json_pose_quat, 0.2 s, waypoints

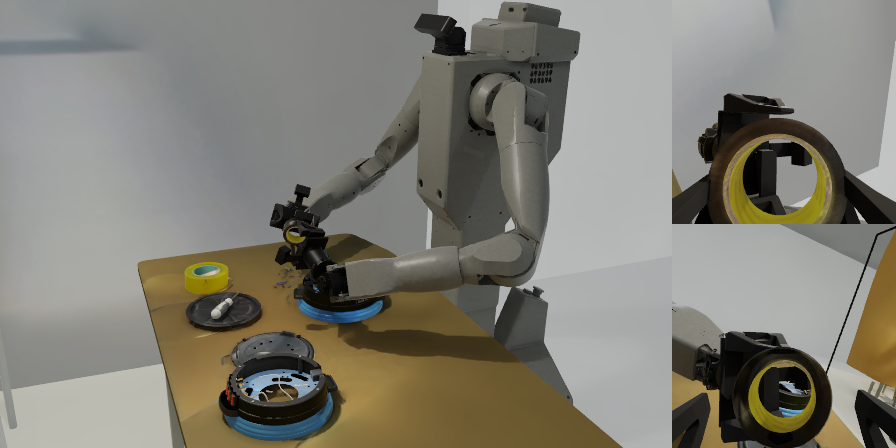R 548 5 243, 17 95 27, 92 -25 31, 89. L 564 56 230, 17 -93 34, -24 30 93, 66. Camera 1059 1696 882, -33 -88 -34, -94 35 0
{"right": {"position": [0.548, 0.005, 0.243], "rotation": [0.407, -0.393, -0.457, -0.686], "gripper": 0.089}, "left": {"position": [0.564, 0.056, 0.230], "rotation": [0.805, 0.576, -0.001, 0.146], "gripper": 0.066}}

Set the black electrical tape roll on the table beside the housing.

{"right": {"position": [0.550, 0.008, 0.243], "rotation": [0.405, -0.394, -0.458, -0.686], "gripper": 0.090}, "left": {"gripper": 0.024}}
